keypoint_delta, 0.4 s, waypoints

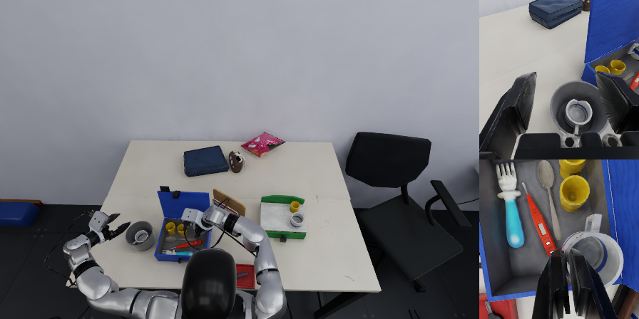R -157 913 418, -47 88 7, 15 1 99, 6. L -425 827 417, 49 37 79, 85 0 -53, 57. Camera 1008, 1 75 66, 100 -1 0

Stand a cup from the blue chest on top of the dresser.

R547431476475481487474486475 L500500500496500502504500498
